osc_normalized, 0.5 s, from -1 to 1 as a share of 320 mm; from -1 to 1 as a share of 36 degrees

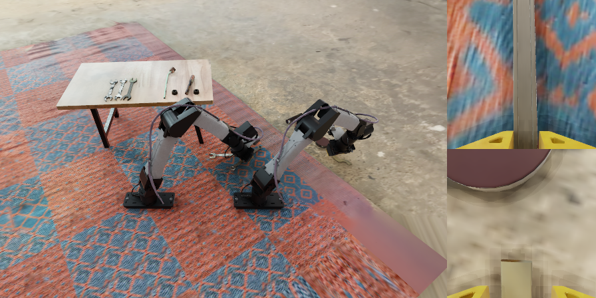R 275 -598 22, 38 8 -92, 22 -97 1, 30. L 252 -186 19, 41 -35 -84, -68 -73 -2, 11. Camera -741 -84 990, 73 0 -68, 0 -100 0

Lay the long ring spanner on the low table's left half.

[-0.060, 0.003, 0.304, -0.079, -0.047, -0.028, 0.05, -0.043, 0.169, 0.456, -0.062, -0.045, 0.104, 1.00]
